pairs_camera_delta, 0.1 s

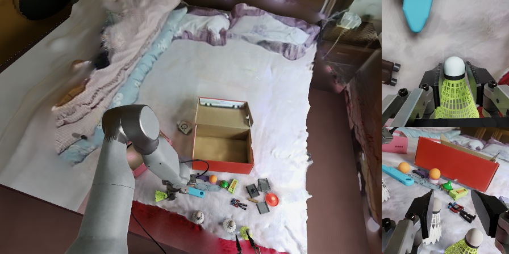R 210 446 821, -22 -73 65, 93 -37 -9, 45. L -118 352 1023, -26 55 79, 10 83 -55, 27. Camera 1078, 0 -56 -83

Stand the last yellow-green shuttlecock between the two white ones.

R: position x=+0 y=+0 z=+0 rotation rx=+0.0 ry=+0.1 rz=+0.0 grip=+1 | L: position x=+0 y=+1 z=-2 rotation rx=-0.5 ry=-0.1 rz=+0.0 grip=-3
